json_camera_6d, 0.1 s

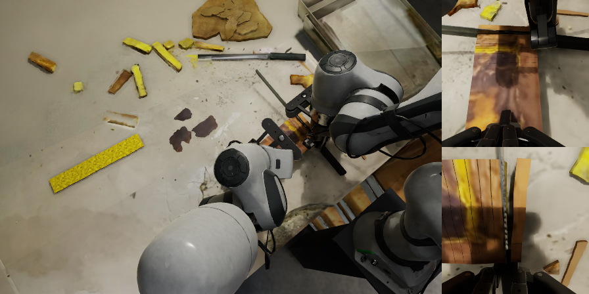R 289 -4 955, 16 47 87, 77 -61 18, 17. L 141 30 919, 36 -3 93, 64 73 -22, 1. Camera 943, 0 -31 -95
{"right": {"position": [0.289, -0.004, 0.955], "rotation": [-0.613, -0.643, 0.460, 0.774, -0.606, 0.184], "gripper": 0.017}, "left": {"position": [0.141, 0.030, 0.919], "rotation": [0.680, -0.679, -0.278, 0.641, 0.734, -0.223], "gripper": 0.001}}

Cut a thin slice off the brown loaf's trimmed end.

{"right": {"position": [0.280, 0.010, 0.958], "rotation": [-0.620, -0.639, 0.455, 0.770, -0.607, 0.198], "gripper": 0.000}, "left": {"position": [0.146, 0.017, 0.923], "rotation": [0.667, -0.682, -0.300, 0.641, 0.730, -0.236], "gripper": 0.000}}
